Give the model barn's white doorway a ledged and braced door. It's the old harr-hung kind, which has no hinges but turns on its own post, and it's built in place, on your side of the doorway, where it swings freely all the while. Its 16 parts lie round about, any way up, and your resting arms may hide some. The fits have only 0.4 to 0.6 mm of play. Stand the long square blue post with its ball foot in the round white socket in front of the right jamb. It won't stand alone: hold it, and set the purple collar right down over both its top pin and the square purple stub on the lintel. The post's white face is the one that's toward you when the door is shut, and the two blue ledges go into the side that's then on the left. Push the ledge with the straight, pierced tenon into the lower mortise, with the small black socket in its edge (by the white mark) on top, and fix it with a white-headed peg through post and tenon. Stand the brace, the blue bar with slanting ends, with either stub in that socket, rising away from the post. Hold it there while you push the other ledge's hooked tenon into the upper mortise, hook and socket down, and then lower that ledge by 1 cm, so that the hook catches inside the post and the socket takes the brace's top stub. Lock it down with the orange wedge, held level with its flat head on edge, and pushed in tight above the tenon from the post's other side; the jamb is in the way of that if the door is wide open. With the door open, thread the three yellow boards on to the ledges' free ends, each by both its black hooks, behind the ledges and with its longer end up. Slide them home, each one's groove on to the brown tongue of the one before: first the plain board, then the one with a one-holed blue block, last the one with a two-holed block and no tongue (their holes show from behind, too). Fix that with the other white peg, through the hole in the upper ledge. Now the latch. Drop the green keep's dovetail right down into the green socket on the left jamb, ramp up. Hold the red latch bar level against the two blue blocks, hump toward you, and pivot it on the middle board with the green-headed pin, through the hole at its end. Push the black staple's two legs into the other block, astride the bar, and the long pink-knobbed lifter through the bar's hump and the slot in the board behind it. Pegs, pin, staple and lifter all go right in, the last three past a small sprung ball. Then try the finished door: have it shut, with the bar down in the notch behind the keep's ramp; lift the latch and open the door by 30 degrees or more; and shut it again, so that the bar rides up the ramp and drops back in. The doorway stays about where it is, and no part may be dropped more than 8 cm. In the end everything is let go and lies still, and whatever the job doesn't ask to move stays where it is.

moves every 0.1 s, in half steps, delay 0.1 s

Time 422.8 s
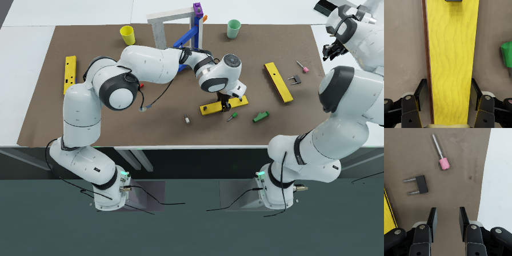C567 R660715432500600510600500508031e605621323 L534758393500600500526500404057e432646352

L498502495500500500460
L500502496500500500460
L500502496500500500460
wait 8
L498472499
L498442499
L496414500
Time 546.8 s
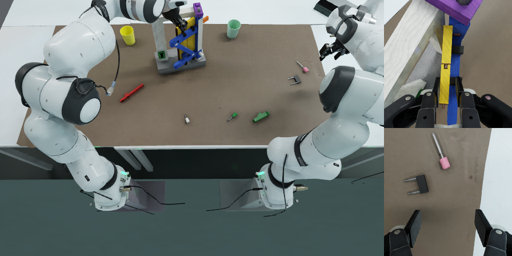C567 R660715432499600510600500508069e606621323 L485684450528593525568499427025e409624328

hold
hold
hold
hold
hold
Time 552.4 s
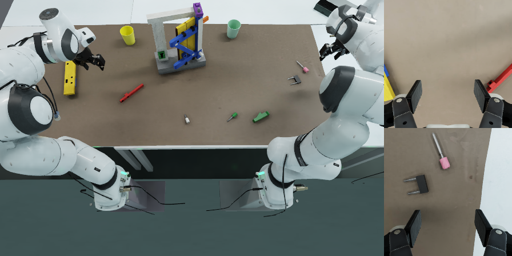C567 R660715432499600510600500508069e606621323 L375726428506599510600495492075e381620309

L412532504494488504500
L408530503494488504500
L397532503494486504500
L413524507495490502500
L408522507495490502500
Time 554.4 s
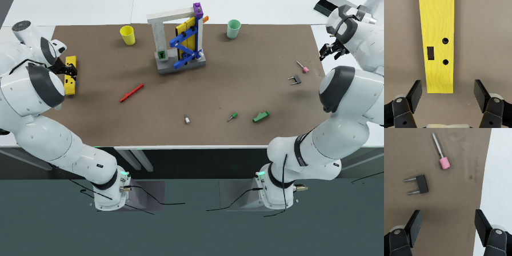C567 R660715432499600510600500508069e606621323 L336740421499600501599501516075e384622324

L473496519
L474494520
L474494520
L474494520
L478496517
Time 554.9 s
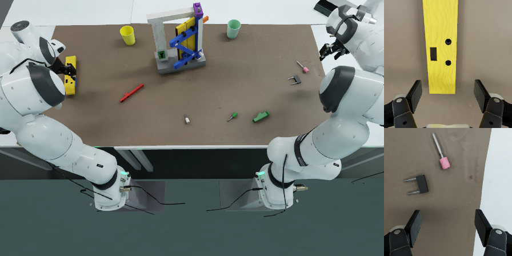C567 R660715432499600510600500508069e606621323 L335740421499600501599501517075e384622325

L486498514
L494498508
L500500504
hold
L505498498
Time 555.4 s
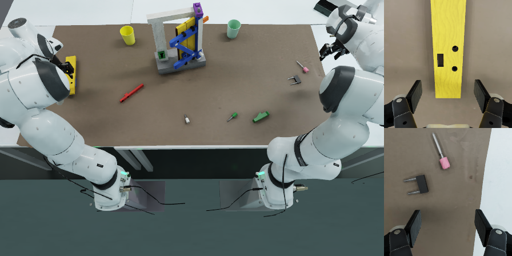C567 R660715432499600510600500508069e606621323 L332740424499600500599501517075e386623329

L506496496
L506496496
L505496498
L505496498
L505496498
L505496498
L505496498
L506518496
L506536496
L504550495
L499546497
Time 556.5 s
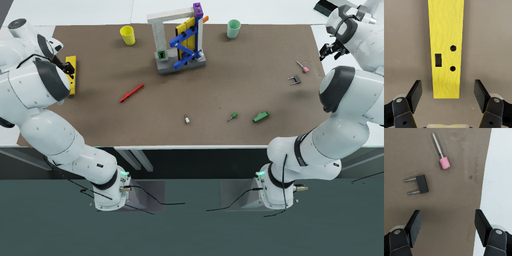C567 R660715432499600510600500508069e606621323 L333741423501600500599499517075e386623329

L494548500
L490548502
L488548504
L488548504
L488546504
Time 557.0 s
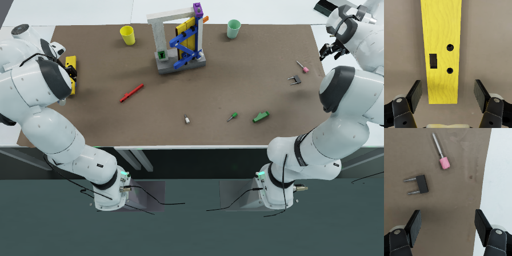C567 R660715432499600510600500508069e606621323 L334746422502600501599498517075e386624331

L488544504
L488542504
L488540504
L488534504
L488530504
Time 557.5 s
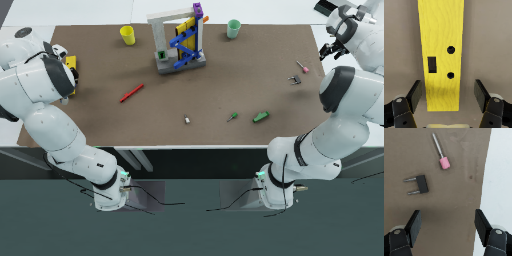C567 R660715432499600510600500508069e606621323 L334749423502600501599498517075e387624334

L488524504
L490522504
L490522504
L490522504
L490520502
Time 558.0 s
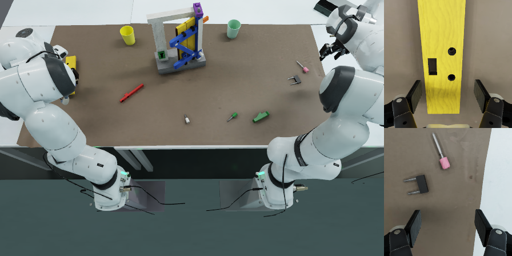C567 R660715432499600510600500508069e606621323 L334751423501600501599499517075e388625335

L493516501
L496508500
hold
L499496502
L501494503
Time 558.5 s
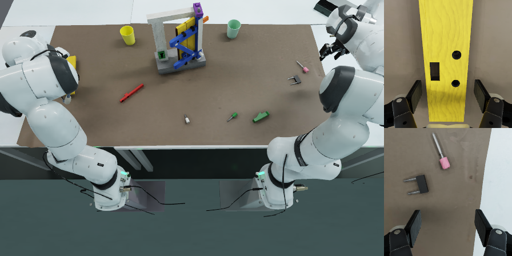C567 R660715432499600510600500508069e606621323 L332754423499600500599501517075e388626338

L502494501
L502494501
L502494501
L502494501
L502494501
L502494501
L502494501
L502494501
L503494499
L503496499
L503498497
L502500496
L502500496
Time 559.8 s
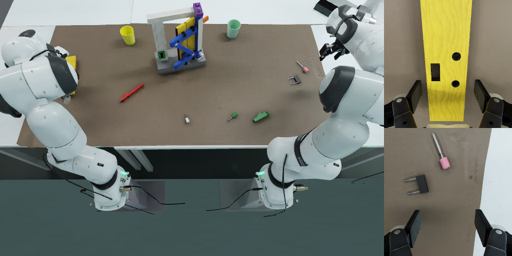C567 R660715432499600510600500508069e606621323 L332753423499600501599501517075e388626337

L502502496
L502502496
hold
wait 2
L501500498498500499460
L501500498498500499460
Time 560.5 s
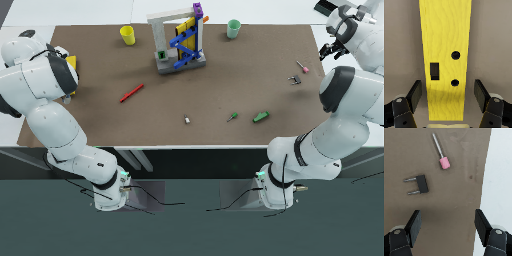C567 R660715432499600510600500508069e606621323 L333753423500600500599500517075e388626337

L500500500500500500460
L497498501500500500460
L497498501500500500460
L497498501500500500460
L497498501500500500460
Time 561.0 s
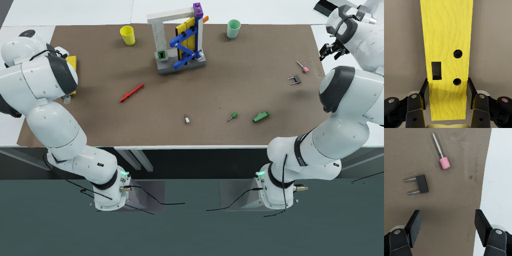C567 R660715432499600510600500508069e606621323 L333753423500600500599500517052e388625337

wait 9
L502472501
L502442501
L504416500
L507398494500500500490
L534410486504500495490
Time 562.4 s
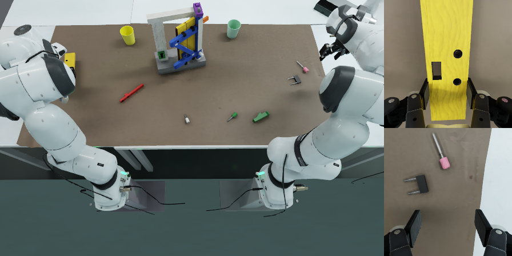C567 R660715432499600510600500508069e606621323 L333744424501600500599499515052e386624332

L559430479506502490490
L582448475506504485490
L575472477505504489490
L582480474505504489490
L587482473505506489490
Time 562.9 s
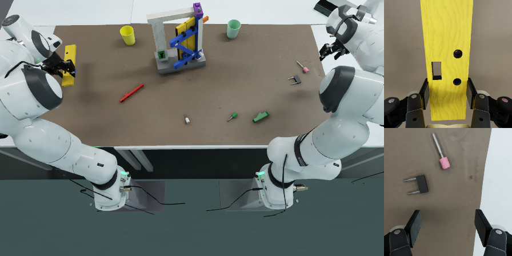C567 R660715432499600510600500508069e606621323 L342733423510599504599489511052e383621320

L598480472506506485490
L584482476505504489490
L586480475505504487490
L591478475507504483490
L601476475508506482490
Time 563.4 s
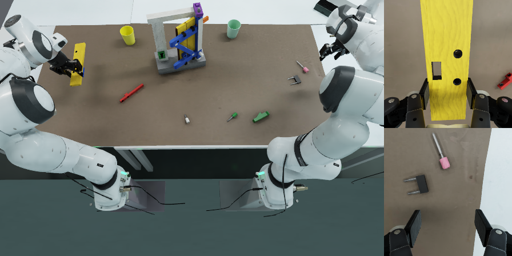C567 R660715432499600510600500508069e606621323 L356728420519598506598480504052e381620310

L589480478507502483490
L593478480508502482490
L599478480508504480490
L608476480507504477490
L592482482506504481490
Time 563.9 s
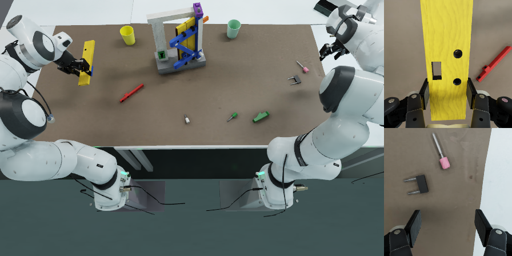C567 R660715432499600510600500508069e606621323 L371722417529595509596471498052e378621301

L593480480508504482490
L597478480508506480490
L607474477509506478490
L591478479508506482490
L592478477508506480490
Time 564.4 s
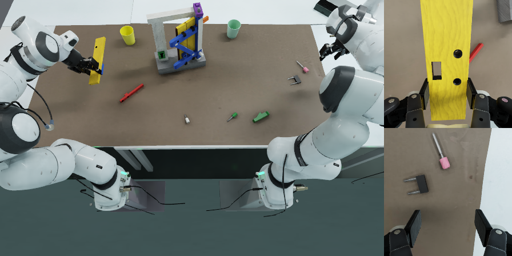C567 R660715432499600510600500508069e606621323 L385717415539591511592462491052e376622294

L594476476507506479490
L603472476507508477490
L585478477508508482490
L588476476508508482490
L591474473508508480490
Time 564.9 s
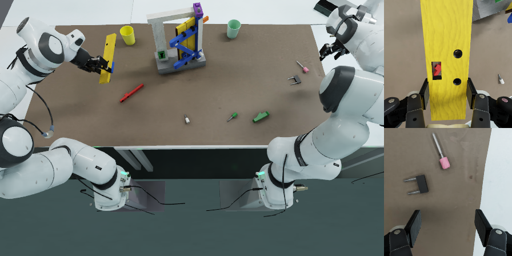C567 R660715432499600510600500508069e606621323 L399711413549587512587453485052e373624289

L600472472510510476490
L584478474508508480490
L584478474510508480490
L587476473510508480490
L597470471511508479490
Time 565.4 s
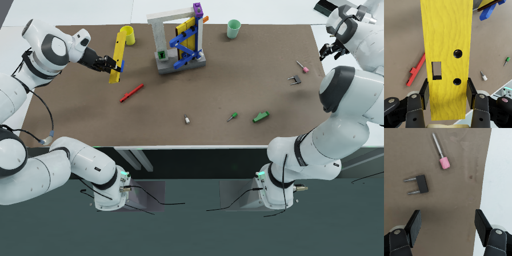C567 R660715432499600510600500508069e606621323 L413706409559580512580445476052e370626285

L582478475510506482490
L582478475510506480490
L585476472510506480490
L595472470511508479490
L578478474510504482490
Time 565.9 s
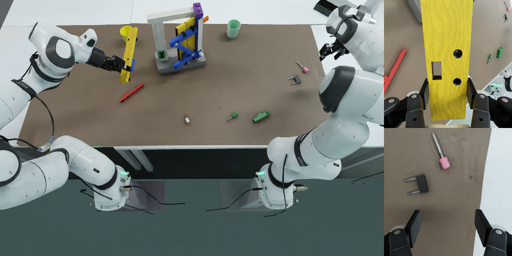C567 R660715432499600510600500508069e606621323 L426700406566574512573439469052e367628282

L579478472510506480490
L582476469511506479490
L593472465512508477490
L576480469510504482490
L577478467510504482490
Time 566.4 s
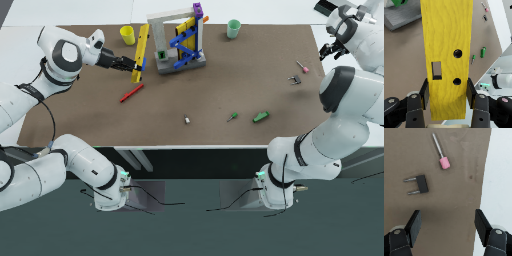C567 R660715432499600510600500508069e606621323 L440694402574566511564434461052e362630280

L580476464511506479490
L588472461512508477490
L573482465508506480490
L574482463510506480490
L577482461511506479490
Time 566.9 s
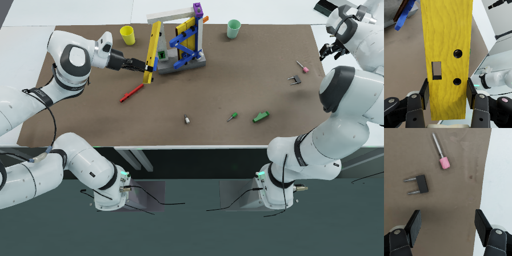C567 R660715432499600510600500508069e606621323 L455688397582556510553431452052e357632281

L587478456512506477490
L570486462510504482490
L573490461510506480490
L576492462514506478490
L581494462514508476490
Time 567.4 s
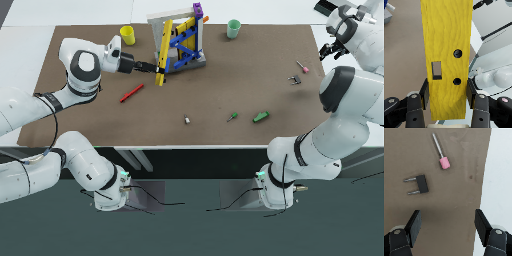C567 R660715432499600510600500508069e606621323 L469683391589545510542429443052e352634285

L568500466510506480490
L557508472508506482490e469508554
L545512480507504483490e475506555
L538518487506502485490
L534524492505502489490
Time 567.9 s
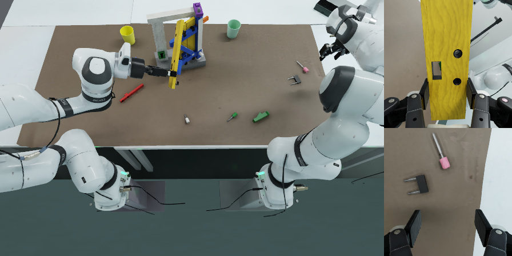C567 R660715432499600510600500508069e606621323 L480681387594534508531430435052e348634292

L530526495504502491490
L528526496502500494490
L524526499502500496490
L524526499502500496490
L523526501
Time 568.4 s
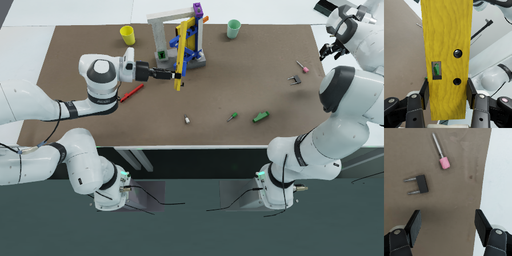C567 R660715432499600510600500508069e606621323 L485682385596526507524431431052e346635299

L523528503501498498490e511490535
L517526505
L514526508
L510526508498498506490
L510524508496498505490
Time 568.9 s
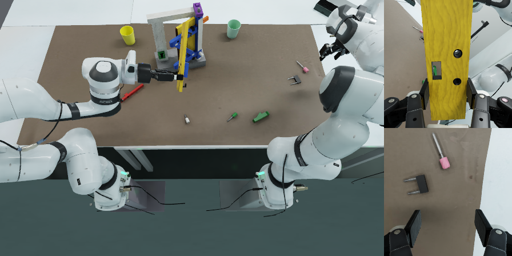C567 R660715432499600510600500508069e606621323 L486682384597524507521432430052e346635302

L510524508496498505490
L510524508496498505490
L510520508496498505490
L508514508
L503504508
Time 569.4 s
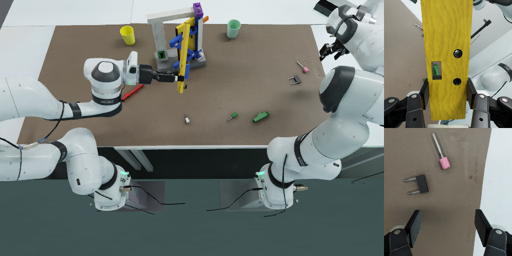C567 R660715432499600510600500508069e606621323 L487685385596526507523431431052e347634303

L501498507
L498496504
L497496501
hold
hold
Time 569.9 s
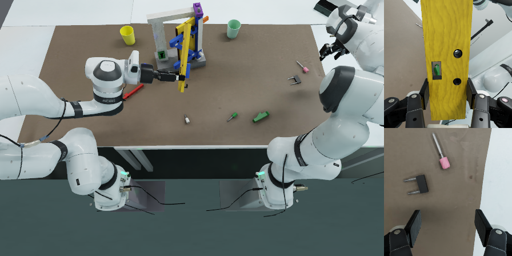C567 R660715432499600509600500508069e605621323 L488685386596526507524431431052e348633304

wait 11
R470492494501496507500
R442486489502490516500
R414478484503484523500
R421476487506486522500
R414470484507484525500
R405470478508484527500
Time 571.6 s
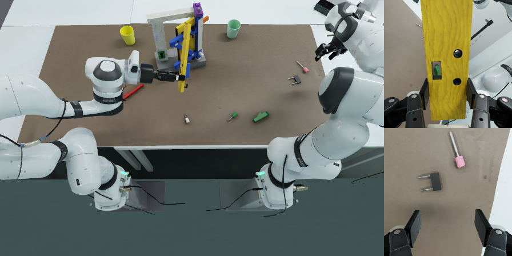C567 R651713431491599507599508513069e605620321 L488685386596526507524431431052e348633304

R392470474509480532500
R412476478509484525500
R409478475509484525500
R401478472510484528500 L500500496
R389476469511482531500 L500502496
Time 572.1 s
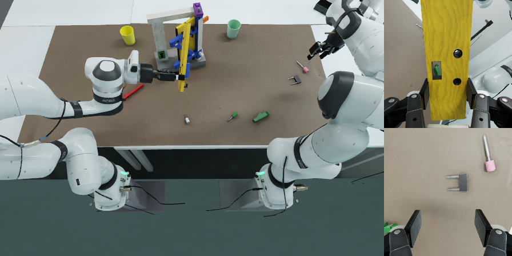C567 R637709429477597507595521523069e603619318 L488685386596526507524431431052e348633304

R412480472510486524500 L500502496
R410478471509486525492 L500504496
R402478470510484528492 L500502496
R391476470510482532493
R413480475511486526500
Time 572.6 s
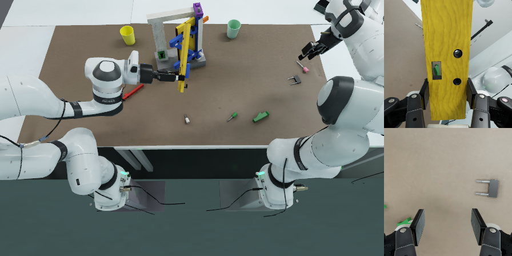C567 R622706425463593505589534532061e602619314 L487685386596526507524431431052e348633304

R411478474511486526500
R406476472510486528500
R392474468511484531500
R416480474511488526500
R412478472511486526492
